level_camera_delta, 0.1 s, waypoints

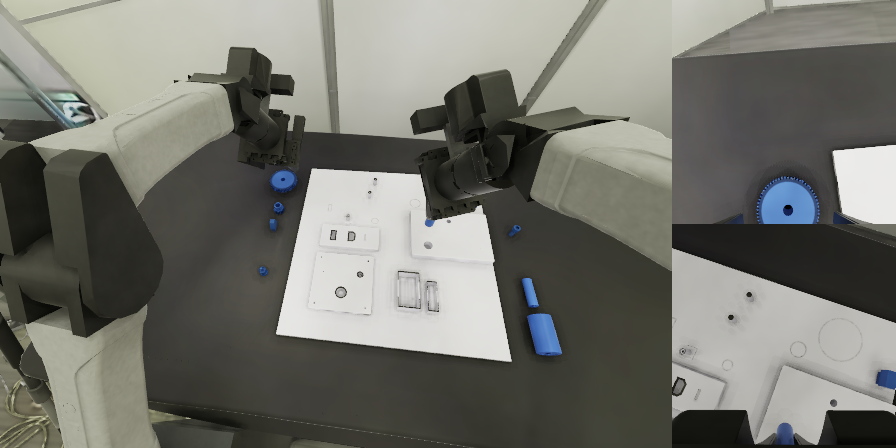R 152 414 275, -11 86 50, 97 0 23, 13. L -144 449 432, 10 84 53, 98 0 -19, 74. Camera 512, -4 84 53, 100 4 0

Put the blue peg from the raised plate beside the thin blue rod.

R501504496498501501488 L502493504502500499500
